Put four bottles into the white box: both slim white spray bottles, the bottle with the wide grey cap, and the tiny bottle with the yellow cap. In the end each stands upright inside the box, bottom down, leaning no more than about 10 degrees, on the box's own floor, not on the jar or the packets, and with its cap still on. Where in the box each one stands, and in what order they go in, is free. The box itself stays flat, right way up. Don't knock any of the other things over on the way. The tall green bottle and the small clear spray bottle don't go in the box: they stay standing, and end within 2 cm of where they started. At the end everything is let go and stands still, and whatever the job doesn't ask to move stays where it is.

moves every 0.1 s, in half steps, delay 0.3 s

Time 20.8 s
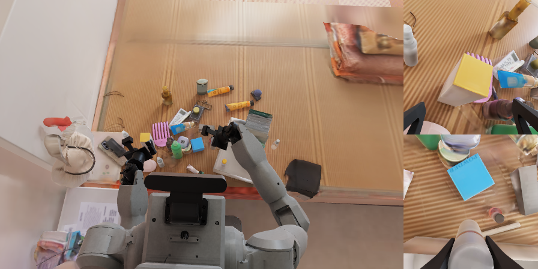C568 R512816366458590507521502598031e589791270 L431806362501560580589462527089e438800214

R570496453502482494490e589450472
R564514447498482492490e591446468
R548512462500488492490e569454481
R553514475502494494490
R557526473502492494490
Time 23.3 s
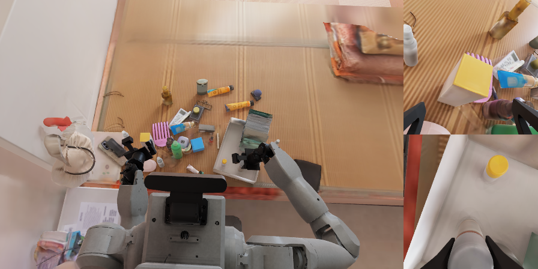C568 R548829343461592497493500600031e620772249 L431806362501560580589462527089e438800214

hold
hold
R500502500500500500520 L482498491498502504467
R500502500500500500520 L461496484498502506467
R500502500500500500517 L439500481497504514481e399490481
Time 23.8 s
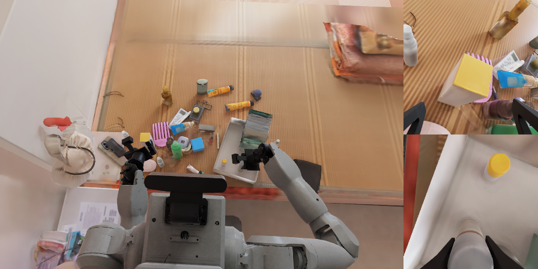C568 R548831343461592497493500600031e620773249 L431806362501560580589462527089e436800213

L429510479493506522500e367484480
L427510481493510524500e355478483
L420520502493508528500e358478503
L421530520491508530500e365478523
L435534527491508526500e383480532
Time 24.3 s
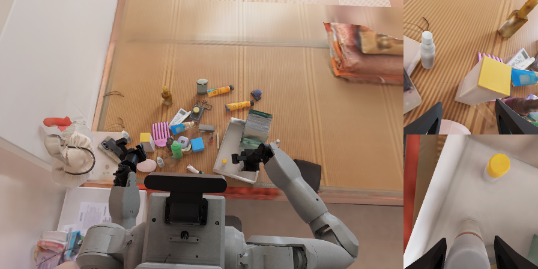C568 R548831343461592497493500600049e620773249 L421806358499563578593471525055e422798212

R500482500 L452536544493506524500e400486551
R502466500 L467538556493506524500
R502468500 L480528547495504518500
R504454502500506502500 L484518537499502512500
R506438498500512506500 L493520530498502508500e448486539
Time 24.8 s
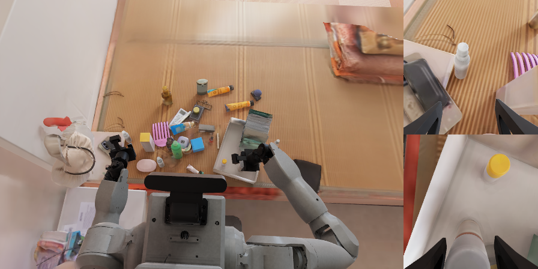C568 R547829342461592497492500600049e620772249 L407815365489567574598493521055e399795218

R518436493501520512500 L497522522496502506500e443482531
R531452482499528514500 L485510519498502506500
R533478470497526512500 L483496515
R523490471496518508500 L496498504
R519488473498516510500 Le470486505
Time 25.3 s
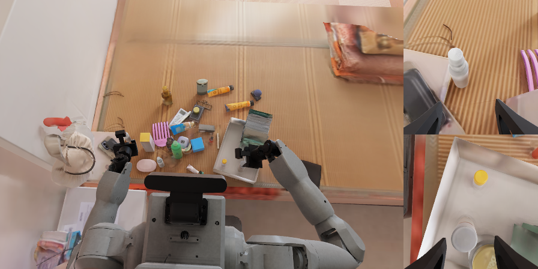C568 R550814344454589506507497600049e623769244 L405820372486568572598500519055e390793226

R515488481498514508500 Le466484508
R523484485500516508500
R515490481500514508500 L488494505
R523486481502518510500
R513492479498514510500 Le482490505
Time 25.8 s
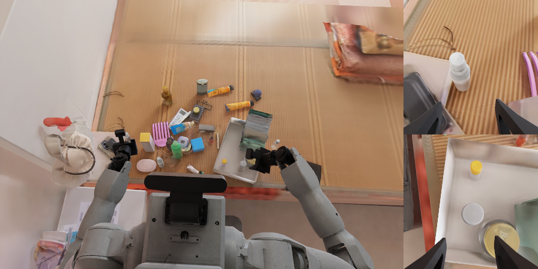C568 R556810340448585513522499597049e625767232 L406820372486568572598500519055e385791228

R515490475499516512500 Le478488505
R513492481500514510500 L498496502
R523482485505518512500 L496496502
R513492481500512510500
R513492477500514510500
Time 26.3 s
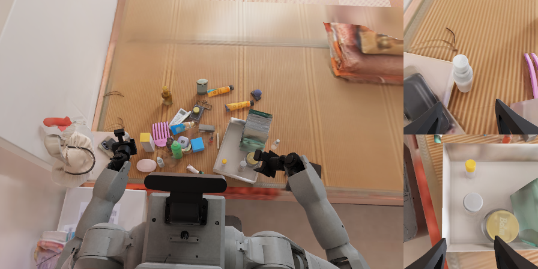C568 R563806338445580523536498593049e623767221 L406820372486568572598500519055e382790229

R513490481502516510500
R521482489506518510500 Le484492505
R511492483502512510500 Le484490505
R505494484500508508500 L496498500
R508490490500506504500
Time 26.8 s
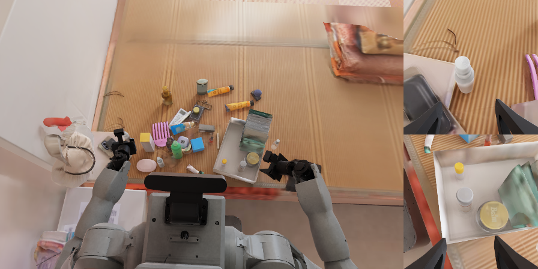C568 R569802335443575534549498587049e617768211 L405820372486567572598500520055e381789229

R510488494502506502500
R508488494502504504500
R506490492502504504500
R506492494
R502494496
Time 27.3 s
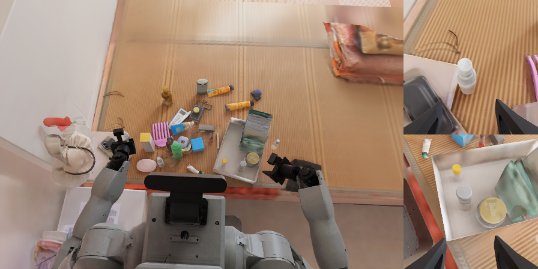C568 R571800333442572538554499584049e613770205 L405820372485567572598500519055e380788230

R500496498
R498496498
R498496498
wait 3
L495512514
L489524529
L486532541
L484530545
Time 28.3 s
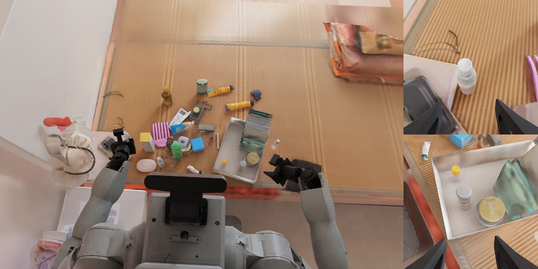C568 R571799332442571539555499584049e612770203 L405820373485567572598500520055e380789231

L488522539
L491518530
L495512520
L497508516
L496506510
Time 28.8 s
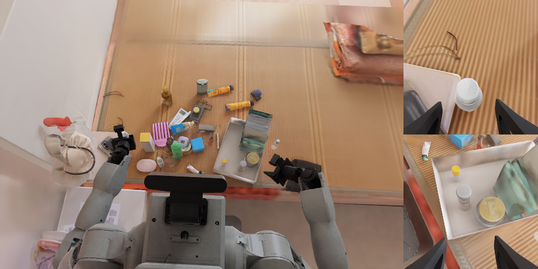C568 R571799332442571539555499584049e612770203 L402828381485568572598500520055e380790237

L498506508e490494510
L500502506500500500460e490494508
L496498504500500502460
L494496502502498502460
L498500500500500500473
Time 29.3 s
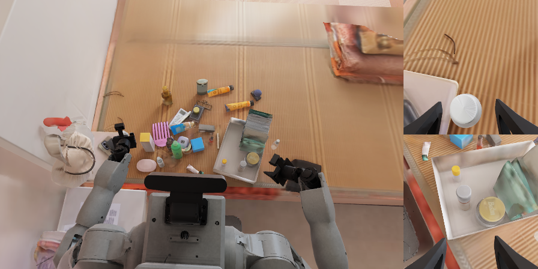C568 R571799332442571539555499584049e612770203 L403830383486568572598500519041e380790240

L500500500500500500473
L500500500500500500473
L500478500
L498456500
L500434502
L506426504
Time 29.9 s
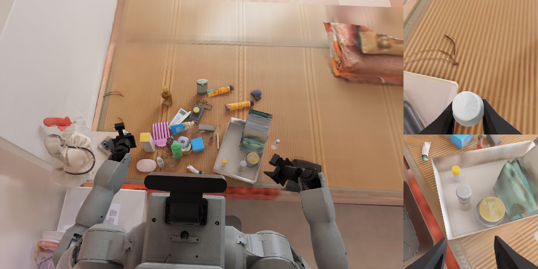C568 R571799332442571539555499584049e612770203 L402829384485567573598500520027e379790240

L506454504
L504482506e492496506
Le492494504
hold
L496498500
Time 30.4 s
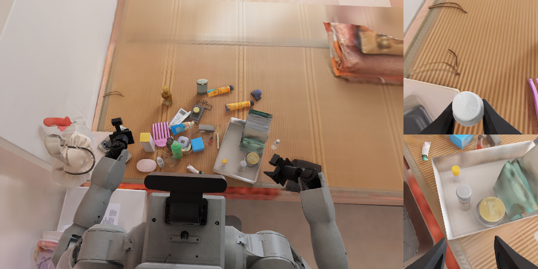C568 R571799332442571539555499584049e612770203 L403816384485567573598499520027e379789241

L498496500
L498496500
L498496502
L498496502
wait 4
L512472505500502502490
L529448511500504500490
L563426523504512500490
L585422528506518500490e499500552
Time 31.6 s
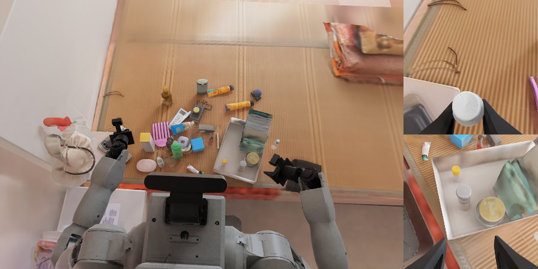C568 R571799332442571539555499584049e612770203 L403817384484568572598501520027e378789243

L589440524506518500490e494496550
L577458516504518500490
L559464515504514502490
L541476510502508500490
L548478508502508500490e496494532
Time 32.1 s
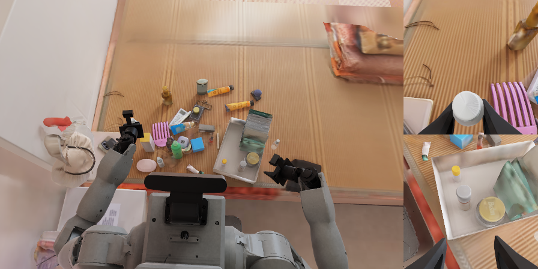C568 R571799332442571539555499584049e612770203 L422802389495565576600499507027e379790252

L564482505502512500490e494492536
L578478506502516500490
L545476510504508500490
L546480508504508500490
L566488501500512500490e504496534
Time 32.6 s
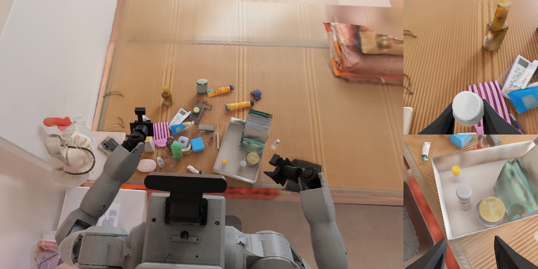C568 R571799332442571539555499584049e612770203 L436798390503565576600500497027e379789259

L582488498500514498490e506496542
L554482503502510500490
L542482506504508502490
L560490499502510500490
L578494492500514500490
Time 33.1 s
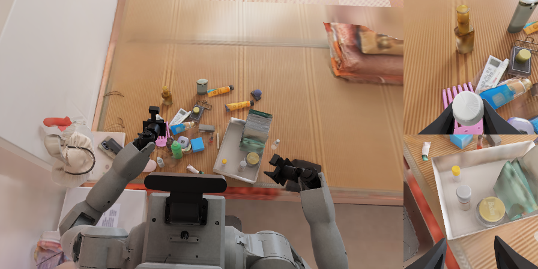C568 R571799332442571539555499584049e612770203 L451795390510564576599500488027e381789266

L562494495500510498490e508496532
L554492499500510498490e502492534
L558492499502510500490
L564492499502510502490
L552498495500510500490
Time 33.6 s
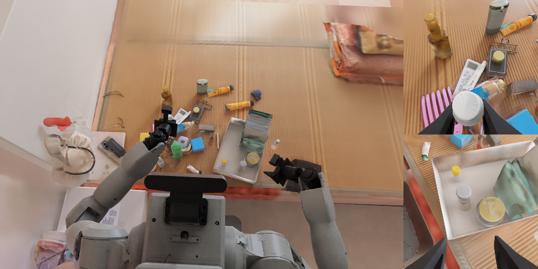C568 R571799332442571539555499584049e612770203 L467794388518564574598499478027e386790272

L562500491498512498490e513498529
L564502489498510500490e514496533
L572498493500512502490
L548496498502508500490
L554498493500508500490
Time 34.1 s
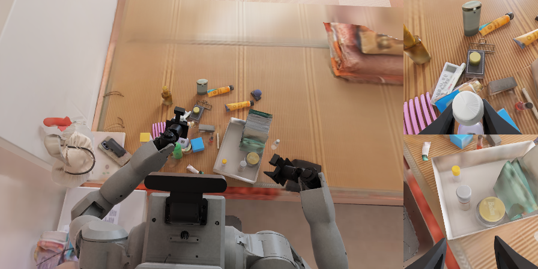C568 R571799332442571539555499584049e612770203 L481794386524565572595500469027e389791278

L565506487498512500490
L579506484498514500490e528498535
L557504487500510500490e514492531
L550500494500508500490
L554504493500508500490
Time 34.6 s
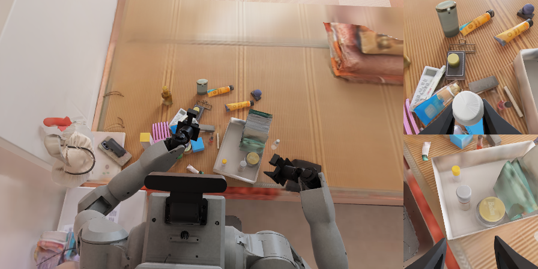C568 R571799332442571539555499584049e612770203 L495796383529566569592500461027e395791284

L571514485498512502490
L561510481498512500490e521496527
L557510483500508498490e517494527
L559510487500508500490
L562516489500508502490
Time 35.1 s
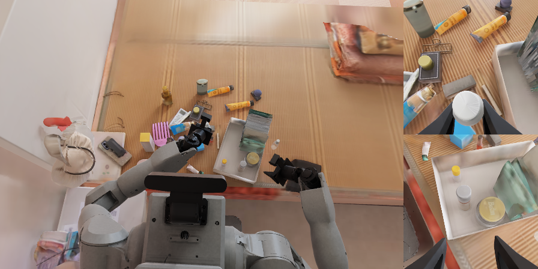C568 R571799332442571539555499584049e612770203 L510799378535567565588500453027e400791290

L553512487500506500490
L557516479
L559526479e538508506
L567534477e546510504
L551522482
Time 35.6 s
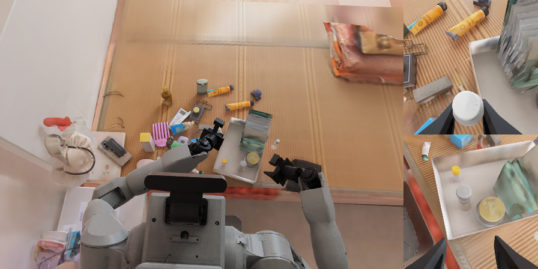C568 R571799332442571539555499584049e612770203 L521803375538567564586501448027e407791293

L543526486
L545538486
L549556480
L541540480
L529534487
